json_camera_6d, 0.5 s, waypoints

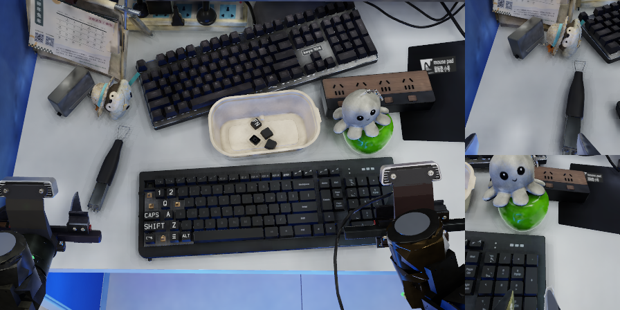R 242 61 798, 8 -51 86, 98 -10 -15, 21. L -272 65 830, -2 -62 78, 100 5 6, 68. Camera 878, -3 -43 -90
{"right": {"position": [0.242, 0.061, 0.798], "rotation": [-0.159, -0.854, -0.496, 0.984, -0.097, -0.148], "gripper": 0.021}, "left": {"position": [-0.272, 0.065, 0.830], "rotation": [0.077, -0.780, -0.621, 0.997, 0.049, 0.062], "gripper": 0.068}}

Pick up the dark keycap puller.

{"right": {"position": [0.180, 0.046, 0.832], "rotation": [-0.107, -0.970, -0.217, 0.993, -0.092, -0.079], "gripper": 0.021}, "left": {"position": [-0.241, 0.026, 0.859], "rotation": [0.102, -0.846, -0.523, 0.988, 0.148, -0.047], "gripper": 0.056}}
